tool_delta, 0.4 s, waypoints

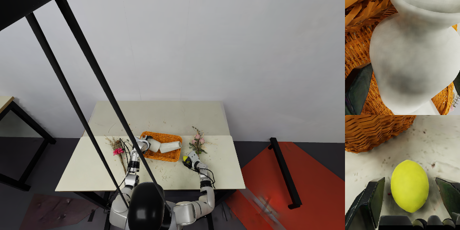R 122 1000 448, -55 57 61, 76 2 65, 60. L -136 927 525, 18 79 58, 37 -61 71, 80. Camera 1014, 2 76 64, 100 -2 0

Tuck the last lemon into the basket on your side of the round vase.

R501498505500500499460 L500496503501501501502
